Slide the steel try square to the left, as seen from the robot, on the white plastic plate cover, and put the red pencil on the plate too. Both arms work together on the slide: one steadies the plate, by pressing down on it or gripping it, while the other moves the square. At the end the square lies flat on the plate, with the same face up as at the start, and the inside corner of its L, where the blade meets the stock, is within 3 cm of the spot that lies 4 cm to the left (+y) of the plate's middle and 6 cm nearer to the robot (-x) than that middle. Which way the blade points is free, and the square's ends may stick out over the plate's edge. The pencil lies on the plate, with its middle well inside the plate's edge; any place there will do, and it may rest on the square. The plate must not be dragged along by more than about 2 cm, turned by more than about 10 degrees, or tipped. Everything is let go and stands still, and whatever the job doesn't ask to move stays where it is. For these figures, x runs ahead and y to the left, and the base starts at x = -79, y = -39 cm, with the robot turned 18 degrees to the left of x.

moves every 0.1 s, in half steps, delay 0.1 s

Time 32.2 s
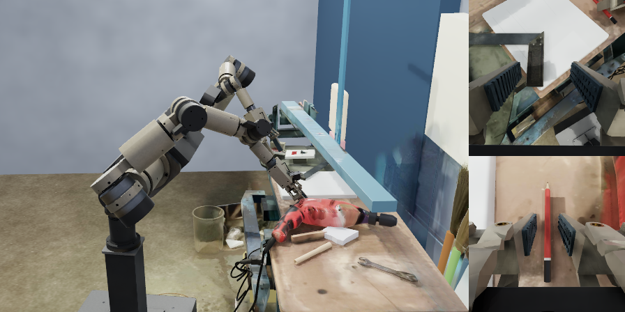C519 R563686658566574492488500401014e462596634 L541664725550579464441500419057e495596817

R500502500500500500486
R500502500500500500495
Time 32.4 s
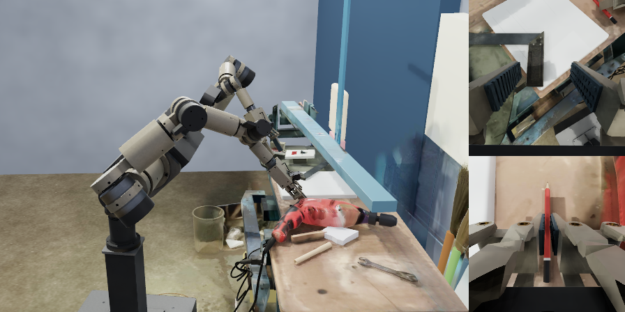C519 R563686658566574492488500401006e462596634 L541664725550579464441500419057e495596817

R500502500500500500495
R500502500500500500495
R503468524
R507434550
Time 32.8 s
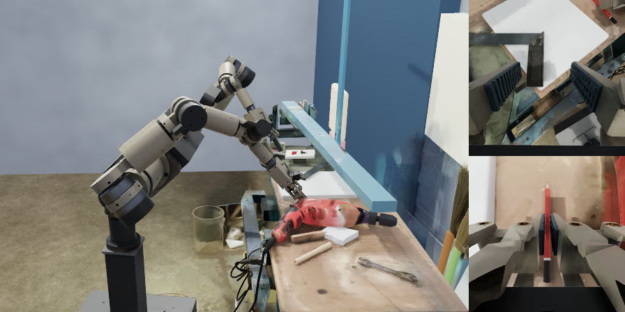C519 R563683660566574491487500401006e462596635 L541664725550579464441500419057e495596817

R504458534
R501494508
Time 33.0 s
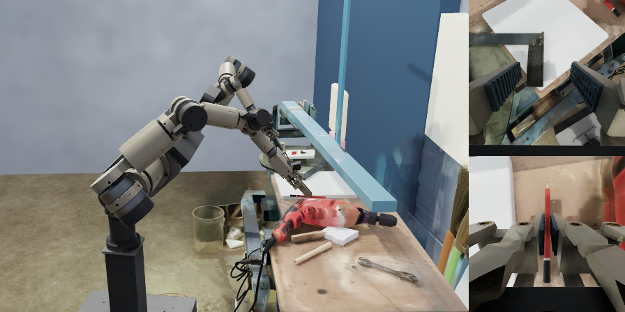C519 R564678664566574492488500401006e461596636 L541664725550579464441500419057e495596817

hold
hold
